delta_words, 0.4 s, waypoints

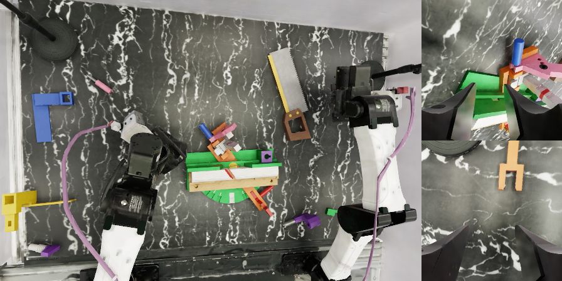R 531 669 74, 71 68 17, 15 8 -98, 57. L 25 639 -61, 34 83 44, 67 -54 51, 33. Camera 723, 18 98 -7, 98 -18 0

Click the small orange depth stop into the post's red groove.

R right 27 down 8 near 14 tipnear 2 cw 4 tipright 9 open 1 L left 1 tipaway 0 open 1
